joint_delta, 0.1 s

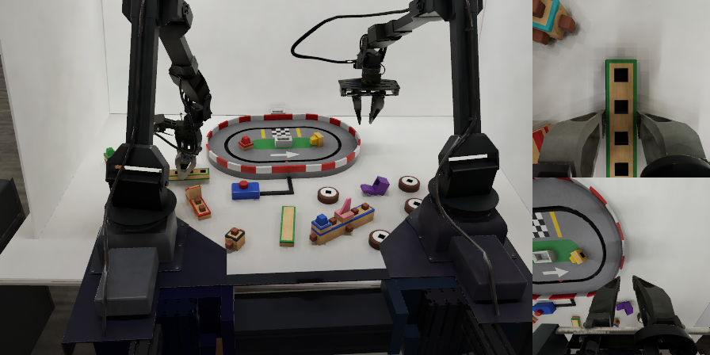R joints 8 27 2 -3 58 14, 459 -228 120, 5 -2 -100, -6 -100 1, 21. L joints -14 27 25 22 42 -123, 368 254 29, 1 25 -97, 100 1 2, 31. Camera -723 124 713, 84 -6 -55, -7 -100 0

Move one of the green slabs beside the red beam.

R500500500500500500501 L494507503501505498469
